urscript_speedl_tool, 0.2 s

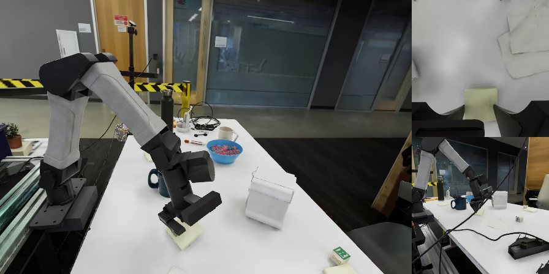R -20 453 418, 33 93 -14, -74 16 -65, 65. Camera 484, 3 40 92, 100 -9 0

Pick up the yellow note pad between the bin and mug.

speedl(in_tool([-0.001, 0.027, -0.021, 0.56, 0.01, 0.22]), a=5)
rq_move(50)
